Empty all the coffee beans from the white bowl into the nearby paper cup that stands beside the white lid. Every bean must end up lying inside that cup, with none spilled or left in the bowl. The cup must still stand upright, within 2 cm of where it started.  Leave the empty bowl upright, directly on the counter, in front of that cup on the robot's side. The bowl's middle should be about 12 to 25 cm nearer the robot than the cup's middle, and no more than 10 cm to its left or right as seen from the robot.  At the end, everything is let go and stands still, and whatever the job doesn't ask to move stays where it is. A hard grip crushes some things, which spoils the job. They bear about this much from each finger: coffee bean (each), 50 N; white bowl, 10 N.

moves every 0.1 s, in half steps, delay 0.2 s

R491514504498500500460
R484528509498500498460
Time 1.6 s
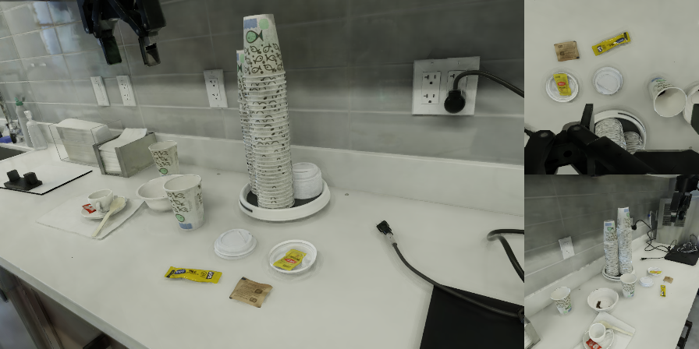C523 R452506378499600509420494559089e364435290

R460562527495500495460
R443590542494500491460
R426612559490500486467
R420622567487500481477
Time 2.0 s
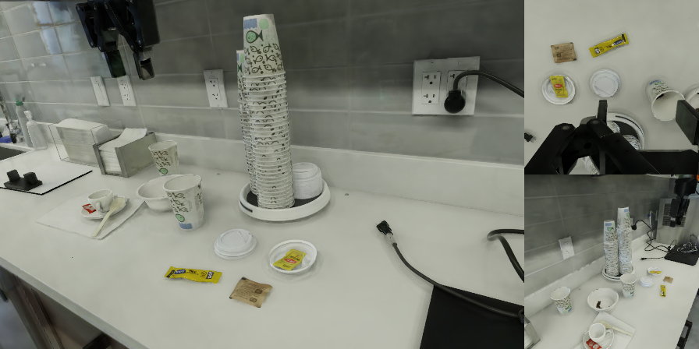C523 R449510380499600508419495558062e364435290

R419620576486502479486
R420614581484502479500
R424606592484502477500
R429600599482502476500
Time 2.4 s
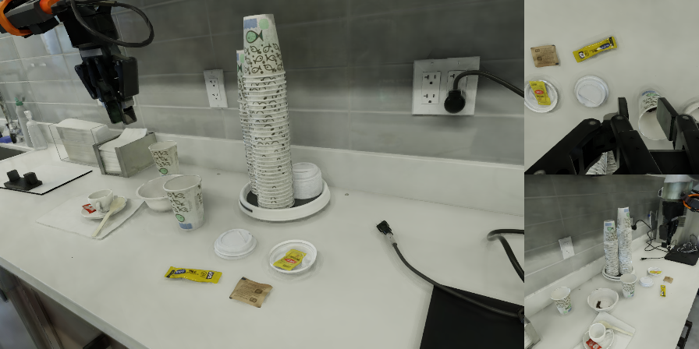C523 R436528391507600501418505558033e364435294

R433594610482500476500
R435588618482500478500
R441582633484502479500
R445578642484502479500
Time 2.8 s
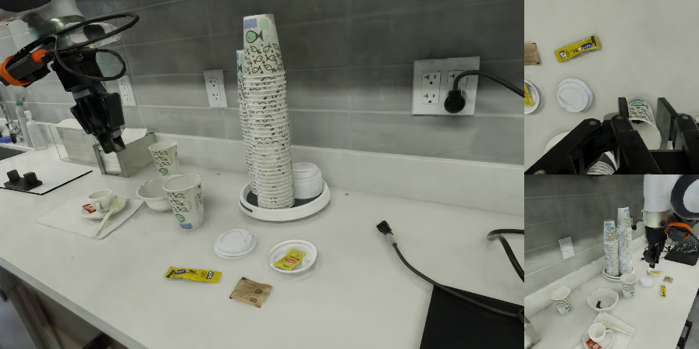C523 R423543404519598491419520555033e368435306

R448576647481502480500
R450572649479504480500
R455570656479504480500
R458568661481506482500
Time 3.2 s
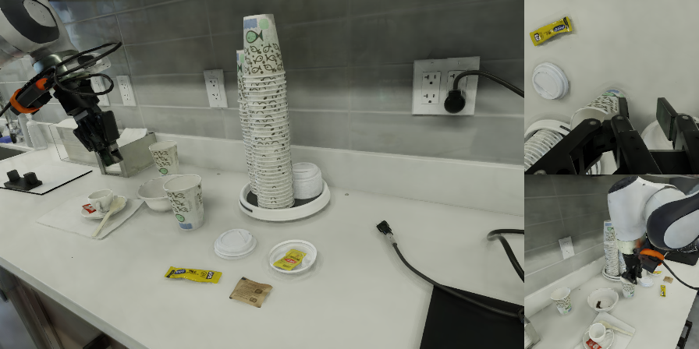C523 R412554422530594485421533552033e377440325

R463568664483506483500
R469568665483506485500
R480570663486506485500
R488570661490506488500
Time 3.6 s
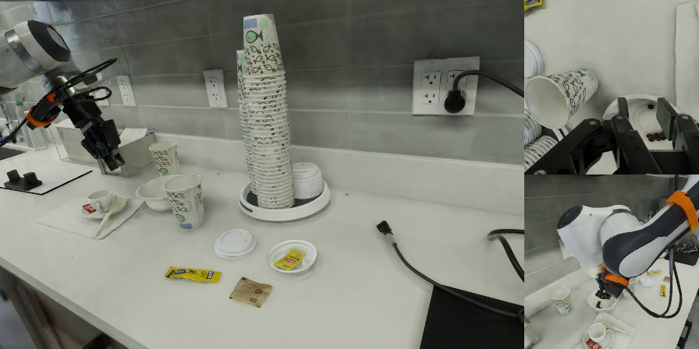C523 R403565446539589477425545547033e381457351

R500564640494506491500
R510558620495506495500
R516542588494504497500
R518528564
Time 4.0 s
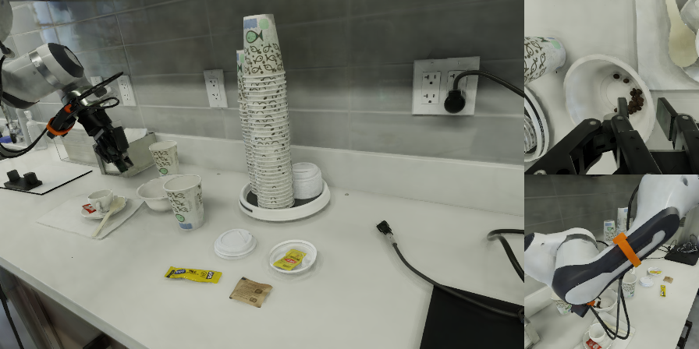C523 R400575466542587474427550547033e379477368

R517512542
R512502525
R510494514
R507492505
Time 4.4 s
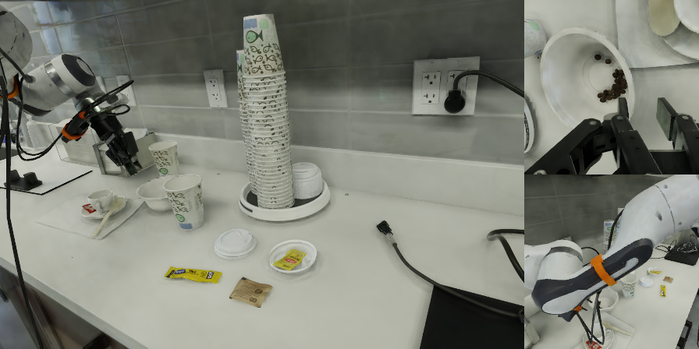C523 R401579472542587472428550548033e377490374

R508492501
R508494499
R506496499
R504500501
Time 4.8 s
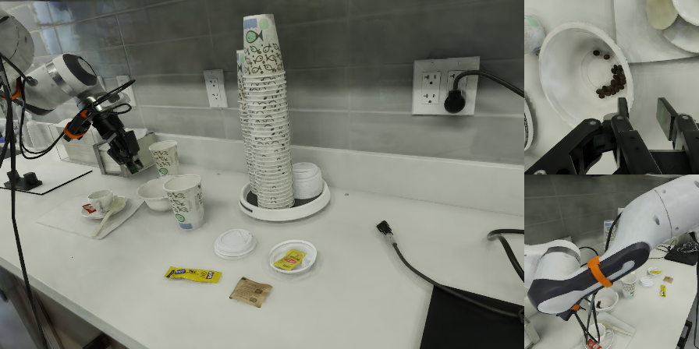C523 R402578474542587472428550548033e376493375

hold
hold
hold
hold
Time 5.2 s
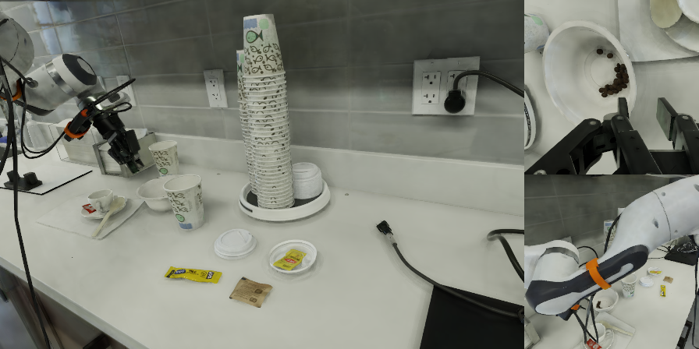C523 R402578474543586471428552547033e375495376

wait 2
R511512494500502500500
R522528490
R533546486500504500500
R536558482
R531554487504504503500
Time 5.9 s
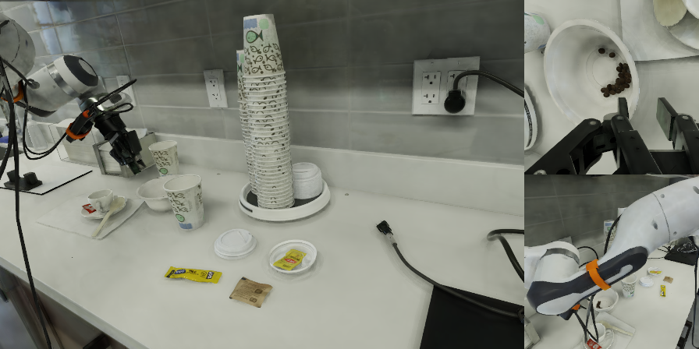C523 R404579473543585470429552547033e376495376

R525550488
R516540489
R510534490
R505526493
